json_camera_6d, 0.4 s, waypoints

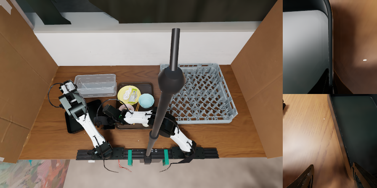R -264 207 957, -74 40 54, -21 -91 37, 50. L -478 113 1082, -11 69 71, -39 -69 61, 2. Camera 1006, 0 -51 -86
{"right": {"position": [-0.264, 0.207, 0.957], "rotation": [-0.638, -0.155, -0.754, -0.214, -0.905, 0.367], "gripper": 0.050}, "left": {"position": [-0.478, 0.113, 1.082], "rotation": [-0.914, 0.215, -0.343, -0.391, -0.690, 0.609], "gripper": 0.002}}

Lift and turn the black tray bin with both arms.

{"right": {"position": [-0.264, 0.207, 0.957], "rotation": [-0.637, -0.155, -0.755, -0.214, -0.905, 0.366], "gripper": 0.049}, "left": {"position": [-0.441, 0.104, 1.085], "rotation": [-0.974, 0.048, -0.221, -0.184, -0.737, 0.650], "gripper": 0.000}}
